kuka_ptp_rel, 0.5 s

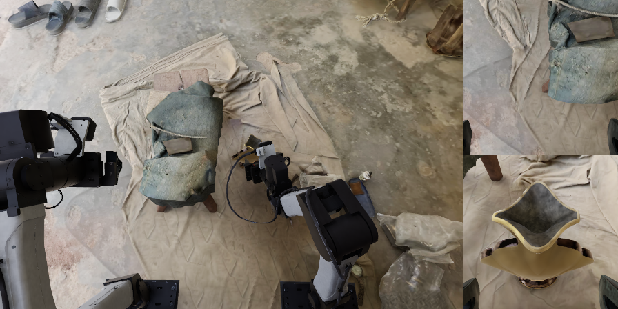R joints 21 115 39 43 2 1, 425 -94 189, 79 27 -54, 32 -95 0, 86. L joints 13 76 98 -84 6 11, 272 295 491, 47 0 -88, 1 -100 0, 98. Camera 56 -10 1031, 41 1 -91, 1 -100 0

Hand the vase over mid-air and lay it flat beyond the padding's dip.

R: PTP_REL {A1 0.10, A2 0.17, A3 -0.08, A4 0.32, A5 0.17, A6 0.08}
R: GRIP(85.9)
